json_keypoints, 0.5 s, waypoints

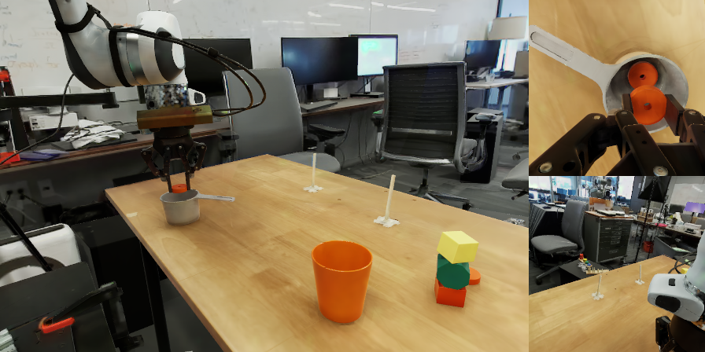R 404 349 82, 0 0 -100, -96 28 0, 36. Camera 194 -352 313, 50 81 -30, 84 -54 -5
{"arm": {"points": [404.7, 348.6, 201.8, 431.1, 340.8, 81.7, 377.5, 356.7, 81.9]}}

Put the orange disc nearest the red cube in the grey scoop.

{"arm": {"points": [403.2, 346.7, 192.1, 412.7, 343.8, 72.1, 393.1, 349.7, 72.2]}}
